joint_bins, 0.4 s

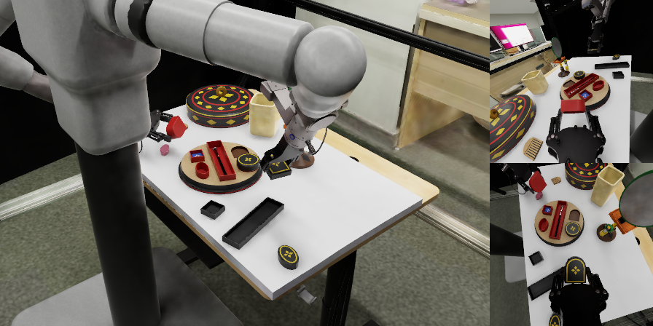R joints 88 73 -128 -112 43 14 25, 312 -192 121, 12 52 -85, 97 -23 0, 52. L joints 42 29 2 -92 -1 -38 -34, 239 166 75, 59 -77 -25, -81 -55 -21, 57. Camera -359 -932 783, 51 66 -55, 79 -61 0

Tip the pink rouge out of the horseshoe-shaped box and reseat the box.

128 128 128 128 128 128 128 39 117 133 128 113 177 129 134 58
